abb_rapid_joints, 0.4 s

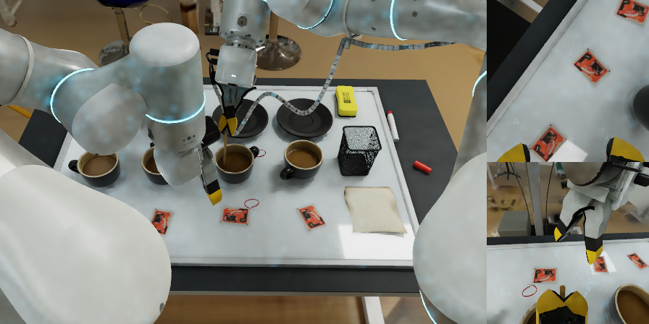R joints -116 30 -4 76 -32 -6 -46, 693 54 170, -70 18 -69, 18 98 8, 4. L joints 127 65 17 125 78 45 99, 588 105 110, 0 0 -100, 86 51 0, 67. Camera 68 42 831, 64 -3 -77, -3 -100 1
T_ROB_R: MoveAbsJ [-116.1,30.0,-4.0,75.9,-32.5,-6.4,-46.1], vmax, fine, tool0;
T_ROB_R: g_MoveTo 4.4;
T_ROB_L: MoveAbsJ [126.5,64.7,17.4,125.0,77.7,45.4,98.7], vmax, fine, tool0;
T_ROB_L: g_MoveTo 67.2;

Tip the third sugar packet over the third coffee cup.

T_ROB_R: MoveAbsJ [-118.9,27.7,-3.5,72.7,-32.2,-12.2,-42.6], vmax, fine, tool0;
T_ROB_R: g_MoveTo 0.0;
T_ROB_L: g_MoveTo 67.6;
